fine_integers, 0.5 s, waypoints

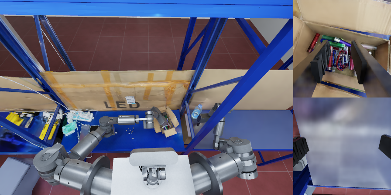R 408 -523 75, -2 1 -100, 2 -100 -1, 96. L 466 -173 118, 27 -52 -81, -89 -46 0, 27. Camera -128 36 1299, 57 -4 -82, -4 -100 1
40803,-52327,7475,-31286,-367,293,9600,46616,-17277,11768,23279,-14096,7530,2721

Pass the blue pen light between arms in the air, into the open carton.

40803,-52327,7475,-31286,-367,293,9598,47246,1688,8067,23166,-18551,5279,2742
